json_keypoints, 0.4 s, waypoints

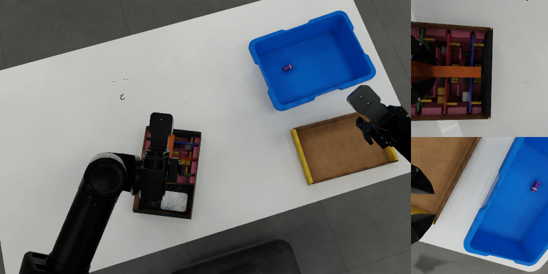R 347 -434 150, 42 -22 -88, 39 -83 39, 26. L 389 87 87, 24 -9 -97, -39 -92 -1, 16. Camera 209 37 1024, 23 -7 -97, -29 -96 0
{"right": {"points": [296.8, -407.4, 255.5, 338.3, -414.2, 140.7, 356.4, -452.9, 159.0]}, "left": {"points": [360.3, 98.6, 203.1, 382.0, 70.9, 87.0, 395.8, 103.9, 87.2]}}

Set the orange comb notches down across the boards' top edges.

{"right": {"points": [300.9, -504.6, 221.5, 307.6, -488.7, 100.4, 310.5, -535.8, 103.6]}, "left": {"points": [360.1, 98.5, 202.9, 384.4, 77.8, 86.8, 392.2, 96.2, 86.9]}}
